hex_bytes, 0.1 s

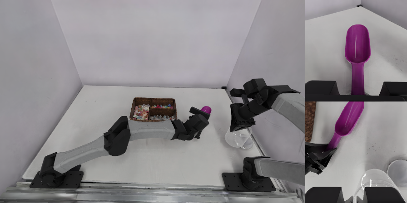R 362 533 414, -20 92 34, 98 18 9, 5. L 240 659 510, 51 48 72, 81 1 -58, 21. Camera 678, 0 66 75, 100 -1 0

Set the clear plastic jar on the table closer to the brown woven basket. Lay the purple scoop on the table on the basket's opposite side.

800800800800800800FFF8008037FA800800800CE7
